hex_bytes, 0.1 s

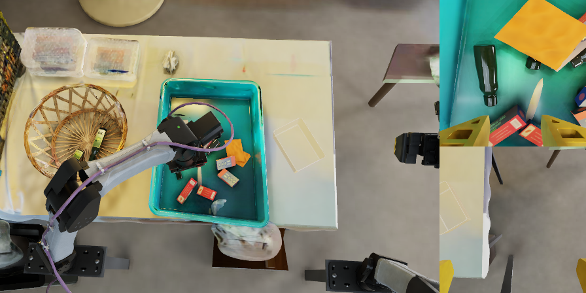R 441 804 257, 0 90 44, 100 2 -3, 93. L -90 1038 284, -2 100 6, 97 1 26, 36. Camera 1116, 0 95 30, 100 0 0

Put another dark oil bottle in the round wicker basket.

8008008008008008000007F87E881382C8287FF9E8
